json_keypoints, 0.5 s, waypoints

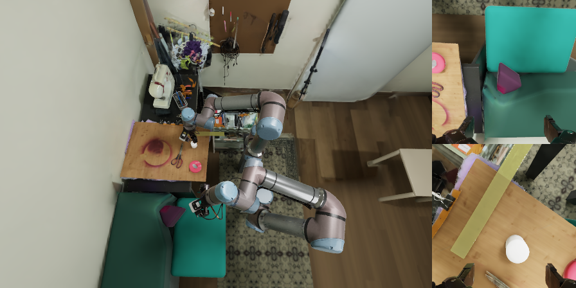R 472 -188 149, 5 3 -100, -52 86 0, 88. L 374 281 404, 44 4 -90, -3 100 3, 87. Camera 284 394 1450, 1 -38 -93, -100 -2 0
{"right": {"points": [465.8, -191.6, 268.3, 499.6, -234.2, 148.6, 444.0, -142.1, 148.4]}, "left": {"points": [321.8, 276.7, 512.3, 372.8, 334.9, 406.0, 375.5, 227.7, 402.9]}}

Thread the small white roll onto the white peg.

{"right": {"points": [469.5, -168.8, 232.5, 500.3, -212.6, 112.4, 438.5, -124.6, 112.6]}, "left": {"points": [321.6, 276.9, 512.4, 372.7, 335.1, 406.1, 375.5, 227.6, 403.0]}}
